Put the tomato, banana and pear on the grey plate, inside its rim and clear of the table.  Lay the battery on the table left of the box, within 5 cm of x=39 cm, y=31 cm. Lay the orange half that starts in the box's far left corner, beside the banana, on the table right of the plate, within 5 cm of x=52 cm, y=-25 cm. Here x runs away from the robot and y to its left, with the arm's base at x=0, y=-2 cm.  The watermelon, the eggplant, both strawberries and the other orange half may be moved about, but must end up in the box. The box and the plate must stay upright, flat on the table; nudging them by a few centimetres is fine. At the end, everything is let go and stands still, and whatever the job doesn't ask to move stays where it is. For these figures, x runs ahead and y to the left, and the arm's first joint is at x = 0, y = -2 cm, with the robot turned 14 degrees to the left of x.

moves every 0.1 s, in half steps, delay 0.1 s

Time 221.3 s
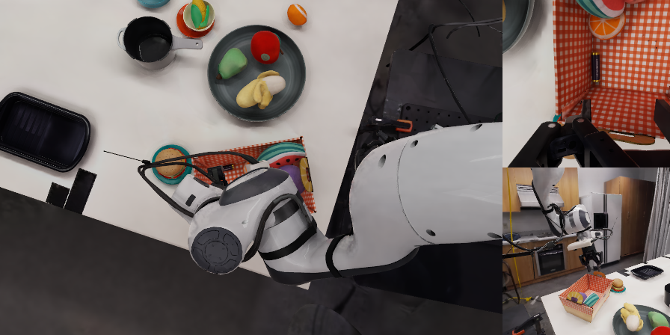C586 R484723253495597525520526405061e579588256

hold
hold
hold
R498520510500500500463
R495542521500500500463
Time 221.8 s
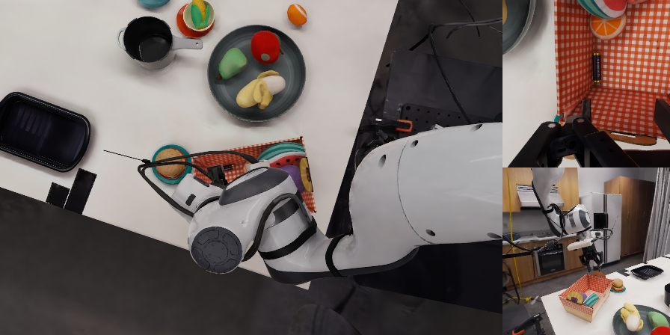C586 R484723253495597526520526405059e578588256

R489574539500500500466
R483600549498502502476
R478614553497502503485
R476620552
R477608540
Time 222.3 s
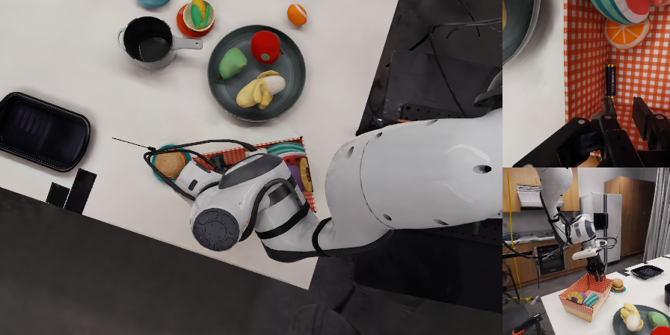C586 R484737262497596527519527406023e571594257

R477596528
R480576514495500503500
R483564504495500503500
R484550498495500505500
R486542497495500505500
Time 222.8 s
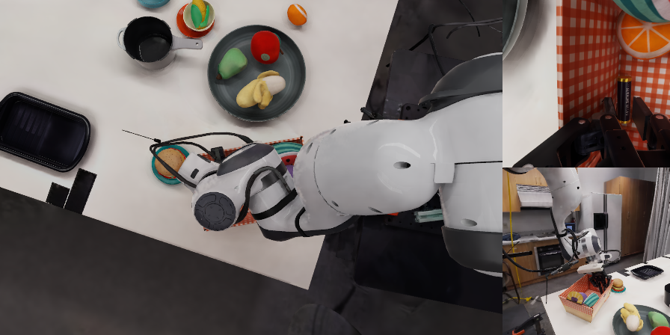C586 R482752267497596527519527406023e561603257

R489534495495500505500
R491528496495500505500
R491522494
R493518494
R493514496
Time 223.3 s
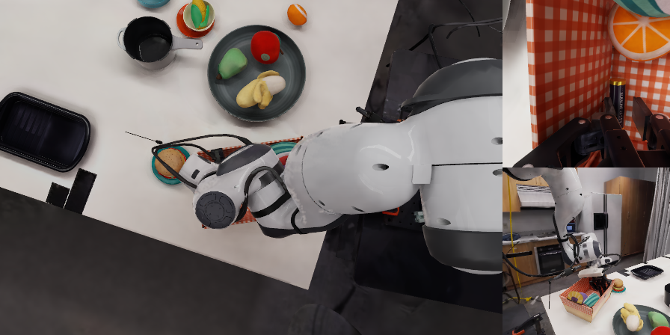C586 R482758266497596527520527406023e558607257

R493510496
R493510496
R493510496
R493510496
R495510497
